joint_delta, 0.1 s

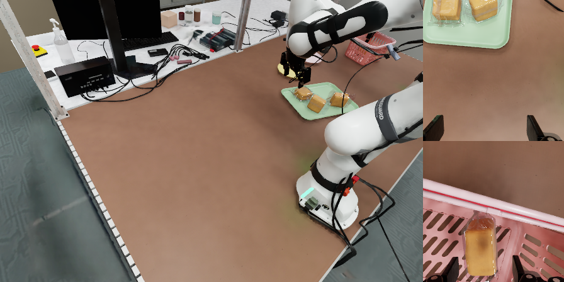R joints -99 30 73 -132 -63 133 11, 465 -795 126, 4 -26 -97, 12 -96 26, 61. L joints -16 -28 -3 -155 -24 127 100, 338 351 253, -7 -30 -95, -97 25 0, 89. Camera -44 1165 767, 47 -48 -75, -63 -77 10

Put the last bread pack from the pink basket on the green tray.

R554529411491390559562501
